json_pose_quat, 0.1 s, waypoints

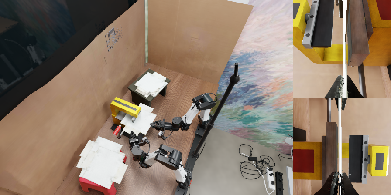R 354 5 191, 94 33 0, 0 1 100, 2. L 447 127 190, 63 -78 -1, -2 -1 -100, 3. Camera 106 617 1367, 26 -55 -79, -90 -43 0
{"right": {"position": [0.354, 0.005, 0.191], "rotation": [0.413, 0.406, 0.578, 0.574], "gripper": 0.002}, "left": {"position": [0.447, 0.127, 0.190], "rotation": [0.227, -0.242, 0.667, -0.667], "gripper": 0.003}}

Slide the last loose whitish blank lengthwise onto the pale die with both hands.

{"right": {"position": [0.370, 0.011, 0.180], "rotation": [0.405, 0.404, 0.580, 0.580], "gripper": 0.000}, "left": {"position": [0.469, 0.130, 0.183], "rotation": [0.244, -0.248, 0.661, -0.664], "gripper": 0.000}}
